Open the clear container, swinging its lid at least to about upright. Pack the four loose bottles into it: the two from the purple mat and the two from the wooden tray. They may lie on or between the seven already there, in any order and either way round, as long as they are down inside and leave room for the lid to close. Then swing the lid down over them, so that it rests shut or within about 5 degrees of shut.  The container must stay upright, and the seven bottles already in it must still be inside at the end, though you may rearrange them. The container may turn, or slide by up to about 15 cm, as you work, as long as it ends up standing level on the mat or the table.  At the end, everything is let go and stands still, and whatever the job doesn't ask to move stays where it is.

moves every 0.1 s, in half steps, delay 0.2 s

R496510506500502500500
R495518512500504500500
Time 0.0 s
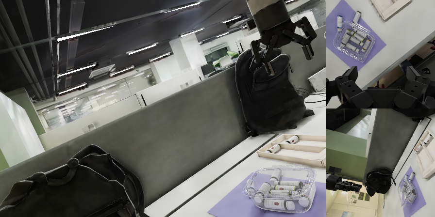C504 R585521392502600499597498476085

R485546529500510500500
R478566541500514500500
R469598558498520500500
R463612566498522502500
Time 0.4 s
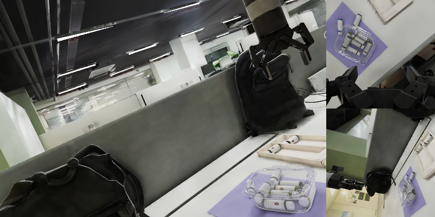C504 R583525396501600500596499472085

R459624572498524502500
R459624574500526500500
R459626574498526500500
R459628574498526500500
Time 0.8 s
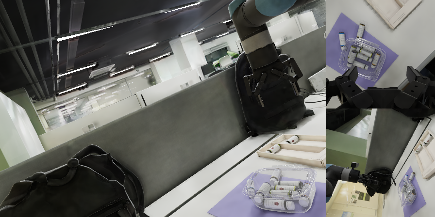C504 R577545410501600500591500459085

R459626572498524502500
R461624570498524500500
R467606562498522500500
R470590553500520500500
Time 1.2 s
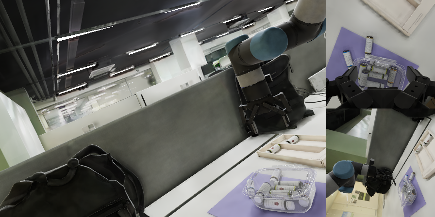C504 R569567424500600500583500444085

R480558535500512500500
R485540521500508500500
R492518506
R496510500
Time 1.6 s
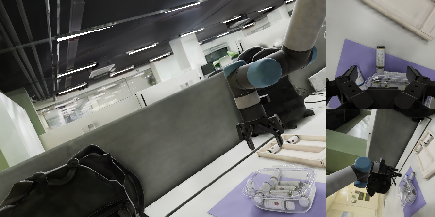C504 R564582434500600500577500436085

hold
hold
hold
R502512500498500500460
R502522500498502500460
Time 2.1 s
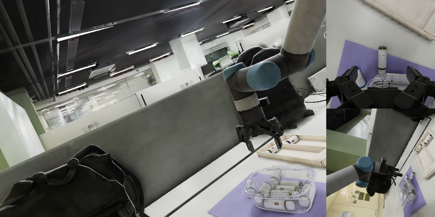C504 R564583434500600500576500435085

R504550502500502500462
R506572504500504500477
R506586502500502500493
R506582500
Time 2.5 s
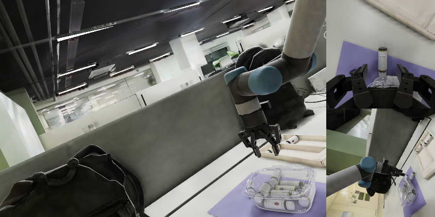C504 R564589435500600500575500434048

R504564498
R504548498
R502532496
R504528496
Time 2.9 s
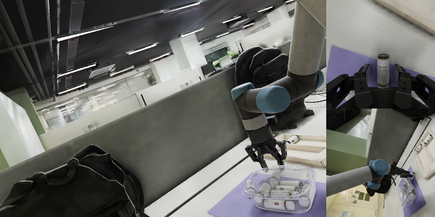C504 R564602435500600501575500434044

R504518496
R504512498
R502502498498500500460
R502498498498500500460
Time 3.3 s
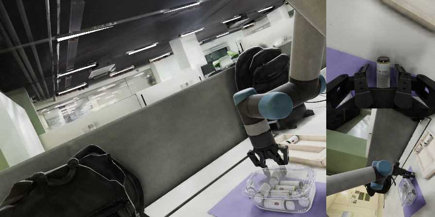C504 R564606435500600501575500434044

R502496498500500500460
R502496500500500500475
R502498500500500500478
R502498500500500500478
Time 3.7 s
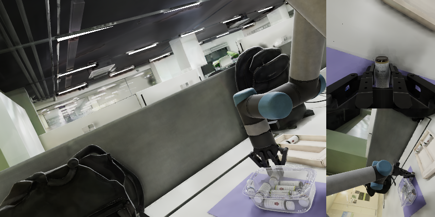C504 R564606435500600500575500434022

R502498502502500500478
hold
hold
hold
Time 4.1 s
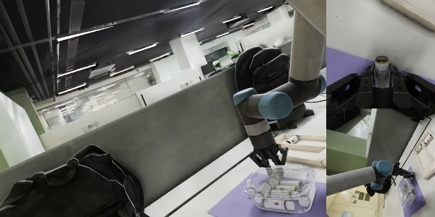C504 R564606435500600500575500434022

hold
R502488502
R502478506
R509466528
R514462547
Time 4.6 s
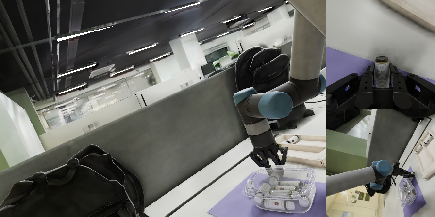C504 R565605435500600500575500434022

R512432541
R505406522
R496402492500486500490
R493420478500474500490
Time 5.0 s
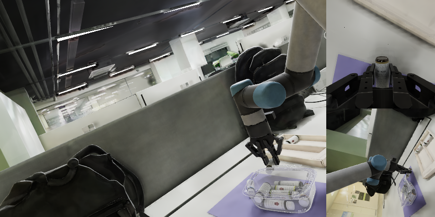C504 R567596441500600500575500434022

R484454451500448500490
R479476431502432500490
R472494417500418500490
R474494417500418500490
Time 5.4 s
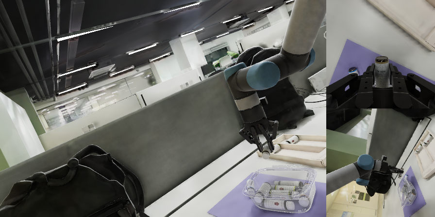C504 R565583435500600500587500451022

R472494417500418500490
R474494417500420502490
R472494417500420502490
R474496417500420500490
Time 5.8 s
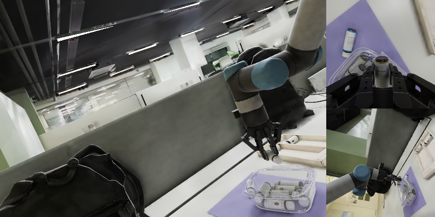C504 R561582419500600500600500501022

R472496417500420500490
R474496419500422500490
R479496439500442500490
R486498455500458500490
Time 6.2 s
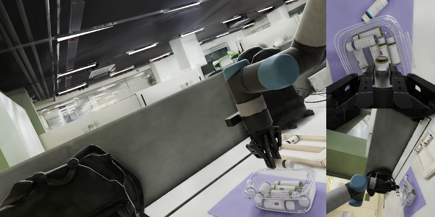C504 R556581404500600500586500550022

R493500478500482500490
R495500488500492500490
hold
hold
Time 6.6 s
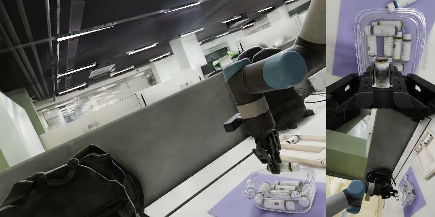C504 R554581397500600500572500569022

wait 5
R498502490504498494490
R495504478505496488490
R490510448513492471490
R484514425516490461490
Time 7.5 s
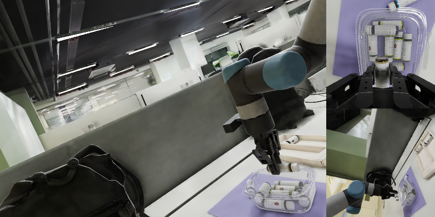C504 R553581396502600501572498570022

R477518399524486447490
R475520391525484443490
R482528413524486451490
R489536438518490463490
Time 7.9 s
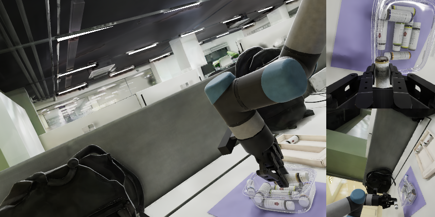C504 R550583382528595513562472573022

R499546476511496479490
R504550496507498488490
R511538512
R515524513
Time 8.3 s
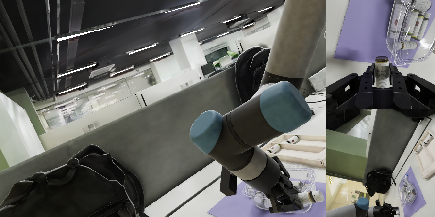C504 R548590371546585526549451572022

R515506513
R515500513
R510492510
R510490510
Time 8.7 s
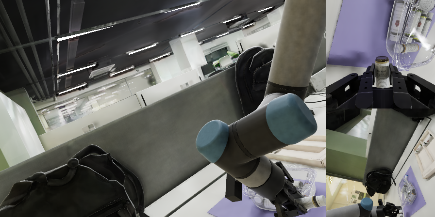C504 R550594374547584527549450571022

R508482508
R508474508
R508462508502500500490
R509454512504500502490
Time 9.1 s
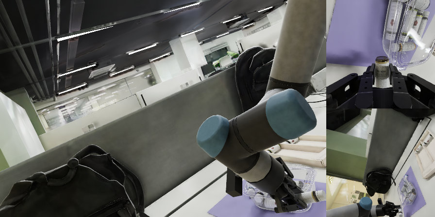C504 R552591375547584526549450572022

R513438517508502506490
R517428521512504507490
R527420529514506507490
R534420536516506507490
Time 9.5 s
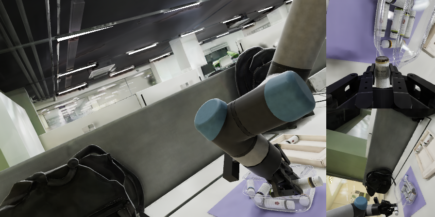C504 R554582377546584529550449570022

R544424544514506509490
R548430550514506509490
R555440554507504514490
R559446557499504518490
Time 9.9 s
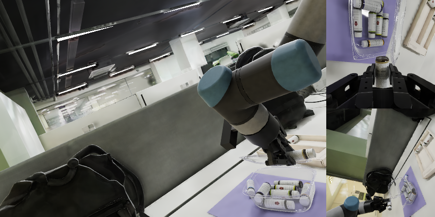C504 R560568383542583536556445562022

R563456559487502523490
R563462561481502523490
R559474557479500521490
R555482556479500521490
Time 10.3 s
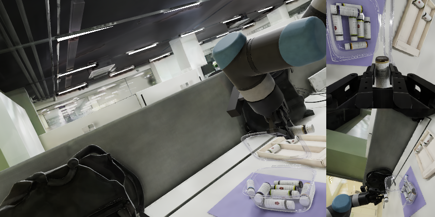C504 R570558394533589533563454562022

R520510541481500519490
R487532529481500521490
R448558510481500519490
R432566505483500519490
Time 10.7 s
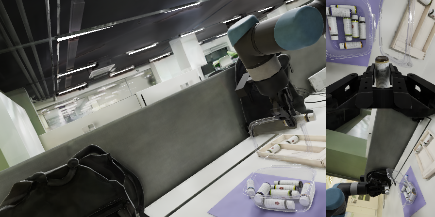C504 R577557402521596520568471567022

R422574500483500517490
R420574500485500517490
R424570500485500515490
R428566499487500515490
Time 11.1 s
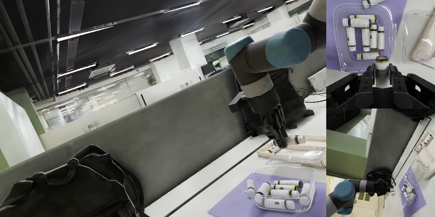C504 R565570402509599509570487570022

R448546500488500511490
R464532500492500508490
R482512503
R492506502
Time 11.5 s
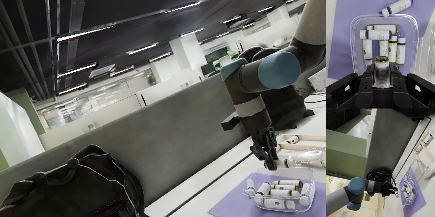C504 R554580402501600501571499570022

hold
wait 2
R494508502
R490516504
R480536505
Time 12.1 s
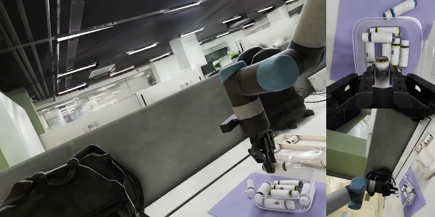C504 R552582402500600500571500570022

R476552507500498500490
R480562505
R490562502
R498550500
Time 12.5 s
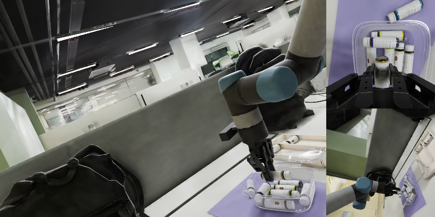C504 R549589403500600500571500571022

R500540498
R500528498
R502526498
R502516498500500500514
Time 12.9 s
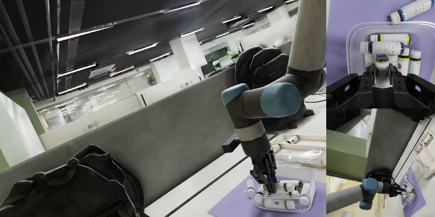C504 R548597403500600500570500571022

R502510496500500500509
R502504496498500500509
R502504496
R502504498
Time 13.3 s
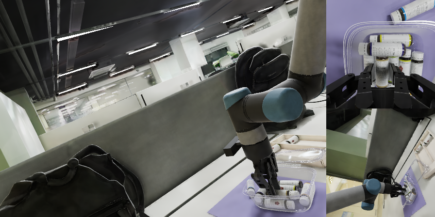C504 R548599403500600500570500571030

hold
hold
hold
hold
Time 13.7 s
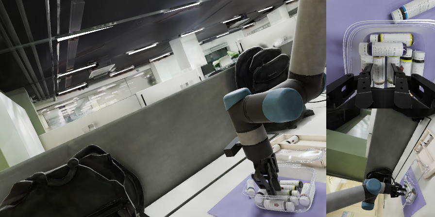C504 R548600403500600500570500571031

R500490500
R500480500
R500450500
R498428502
R493420518502512500513
R489428533502524500513
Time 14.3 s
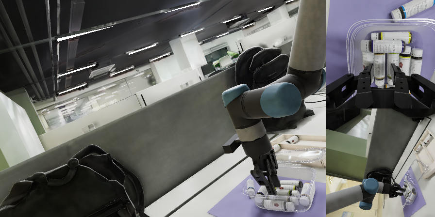C504 R548595402500600499570501571031

R484454551502550500512
R483474561502566502500
R481492569502576500500
R481494571502574500500
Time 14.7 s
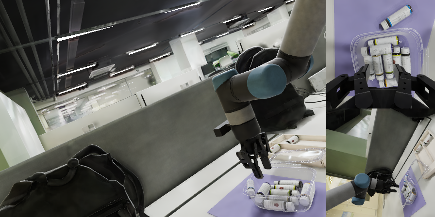C504 R547584408500600499583500555044

R479496571500574500500
R479498573500576500500
R479498571500574500500
R481498569502572500500
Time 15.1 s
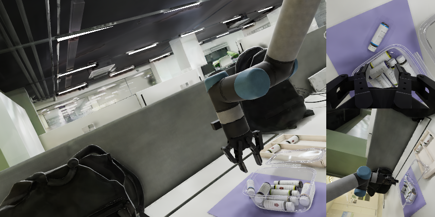C504 R543584421500600499599500510045

R486498553502554500500
R490498539500540500500
R495498518500518500500
R498498510500508500500
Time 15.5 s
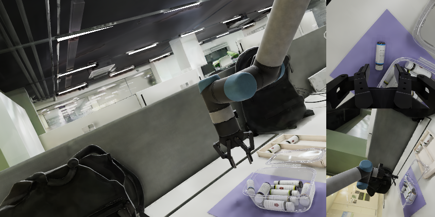C504 R540584432500600500595500470045

hold
hold
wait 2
R496506508498500490489
R493516514493500480489
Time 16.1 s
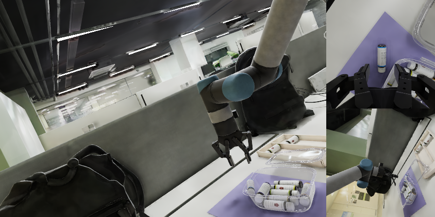C504 R540584433500600500594500465045

R487538525484500457490
R483552531477500439500
R493568522484500455500
R506576508493500480500
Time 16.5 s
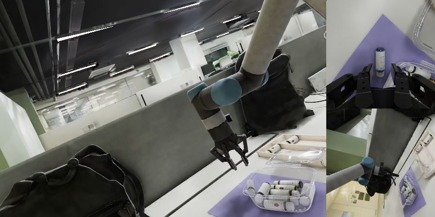C504 R539588436518598493592481465034

R514564497
R512548495
R510532494
R510528494
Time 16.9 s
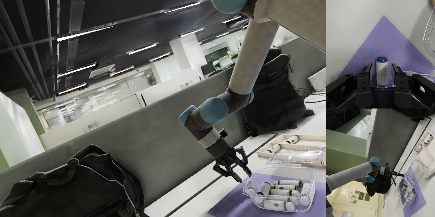C504 R539600438532594488588466466034

R506518496
R504510498
R502504498
hold
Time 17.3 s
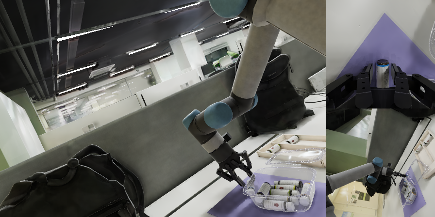C504 R540604438532594488588466466034

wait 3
R502498498500500500467
R502496498500500500467
R500496500500500500469
R500496500500500500479
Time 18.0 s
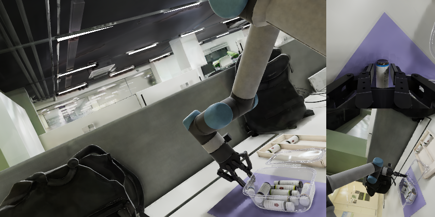C504 R541604437532594488588466467027

R500496502500500500478
R500496502500500500478
R498496502
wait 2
R498488502
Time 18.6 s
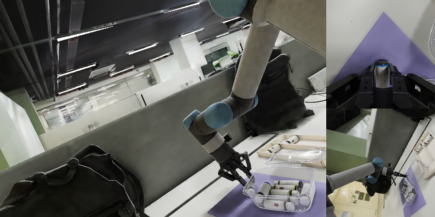C504 R541604437532594487588466467022

R496480504
R490458510
R485442517
R488412509
R496394498
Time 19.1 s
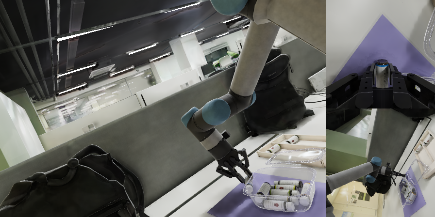C504 R540599438532594487588465467022

R520416455509518514490
R538452420517534525490
R555484391522546533490
R555488393522544533490
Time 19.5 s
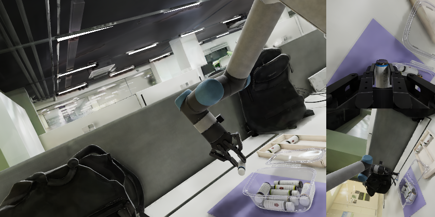C504 R542584435527595488587470461022

R550494408519538527490
R540496422515532523490
R526498449509522516490
R518498465507514512490
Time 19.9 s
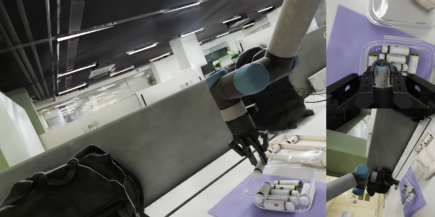C504 R551582416506600497577493436022

R507500486502506504490
R504500492
hold
hold
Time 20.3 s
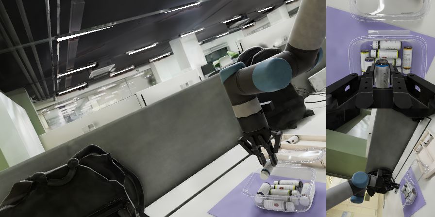C504 R554582411500600500571500430022

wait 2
R502512500
R504522502
R508546504
R510562504
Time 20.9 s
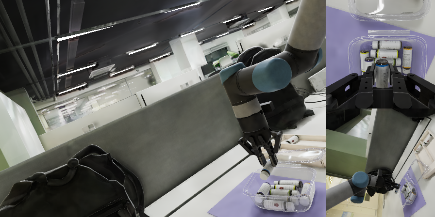C504 R555583411500600500571500430022

R508562502
R504548500
R502534498
R502530498
